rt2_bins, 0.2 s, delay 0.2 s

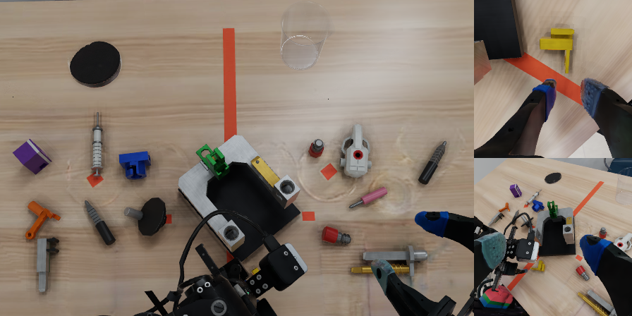R 207 -167 284, 64 67 -37, 62 -74 -26, 69. L 174 -19 39, 12 -18 -97, -84 -54 0, 22. Camera 129 -4 816, 30 -1 -95, -4 -100 0

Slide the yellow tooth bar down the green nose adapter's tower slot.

0 128 128 128 128 128 128 67 129 128 125 128 127 127 198
